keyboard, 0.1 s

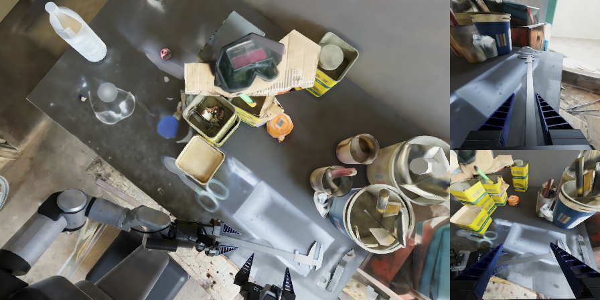R 134 905 -251, 30 57 76, 93 0 -37, 103. L 48 1082 -224, 94 29 -19, -20 -1 -98, 47. Camera 1133, 1 100 8, 100 -1 0

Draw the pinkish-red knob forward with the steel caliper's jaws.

L> d4 f8 s3 e1 x5
